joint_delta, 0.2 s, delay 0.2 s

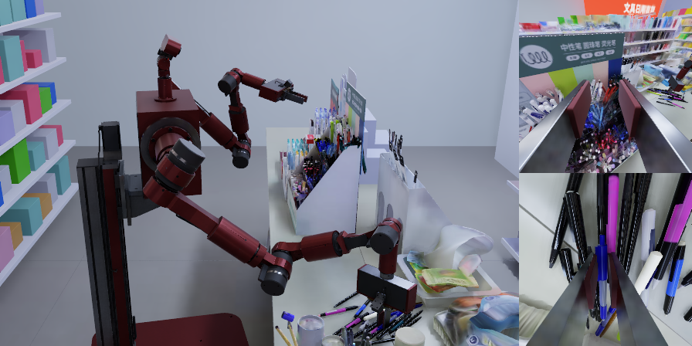R joints 143 -80 -57 -64 -21 112 109, 570 -555 25, 1 0 -100, -56 83 0, 11. L joints -134 -87 115 -146 -23 103 -20, 553 244 478, 78 -57 -24, -59 -81 0, 30. Torso joints 566. Base. Camera -43 -1800 958, 19 92 -34, 98 -21 0

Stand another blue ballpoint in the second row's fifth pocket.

R500500500500500500500490 L500500500500500500500499 B500500500
